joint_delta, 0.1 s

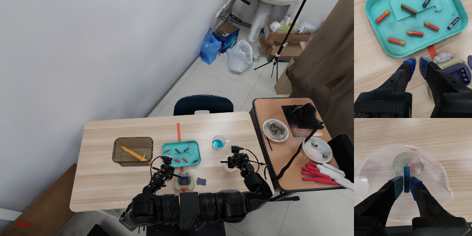R joints 22 50 -39 67 63 -9 -55, 287 -306 53, 19 -1 -98, -8 -100 -1, 9. L joints 2 -27 34 101 -27 11 43, 274 62 88, 55 -32 -77, -39 -92 11, 6. Camera -109 45 1244, 53 -2 -85, -4 -100 0

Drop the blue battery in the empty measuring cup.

R501499497496496501503513 L463550481480492574570506
